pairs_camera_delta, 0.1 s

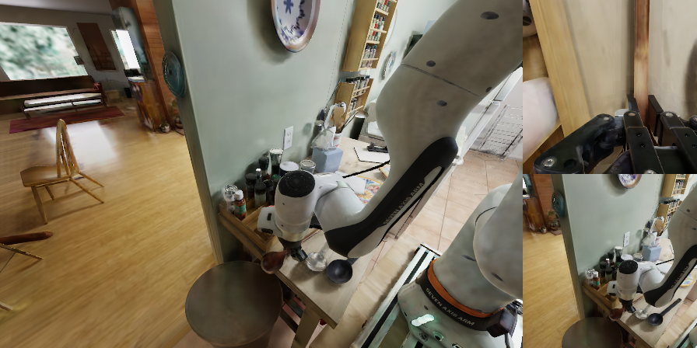R 90 255 596, 6 69 72, 55 58 -60, 14. Camera 568, 0 -82 -57

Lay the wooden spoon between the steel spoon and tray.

position x=+0 y=+0 z=+0 rotation rx=+0.0 ry=+0.1 rz=-0.1 grip=-11
